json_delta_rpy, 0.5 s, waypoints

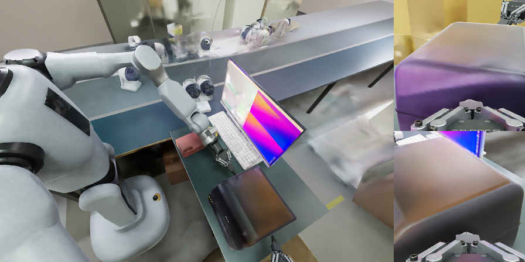R 551 -510 156, 47 69 -55, 82 -57 0, 0. L 561 -248 151, 22 -90 -38, -97 -24 1, 0. Camera 288 -413 833, 25 55 -80, 91 -42 0

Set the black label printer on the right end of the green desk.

{"right": {"position": {"x": 2.5, "y": 5.4, "z": 8.0}, "rotation": {"roll": 0.7, "pitch": -0.5, "yaw": 0.8}}, "left": {"position": {"x": -1.8, "y": 0.8, "z": 8.0}, "rotation": {"roll": -1.0, "pitch": 0.1, "yaw": -0.6}}}
